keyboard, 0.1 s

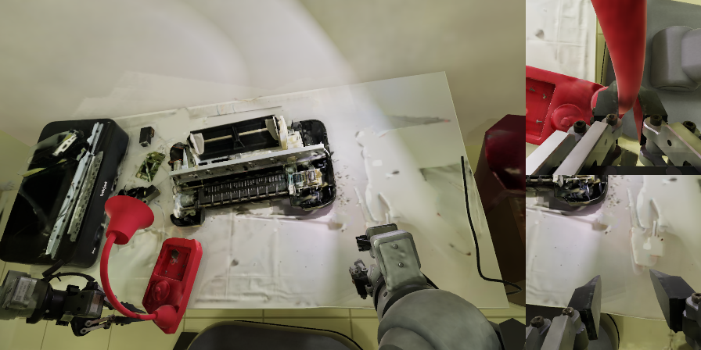R 43 638 117, -9 90 43, 98 0 21, 44. L -415 681 32, 58 81 -9, -2 -10 -99, 13. Camera 857, -21 89 41, 97 23 0

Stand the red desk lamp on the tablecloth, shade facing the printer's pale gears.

L> a13 w2 e2 x13
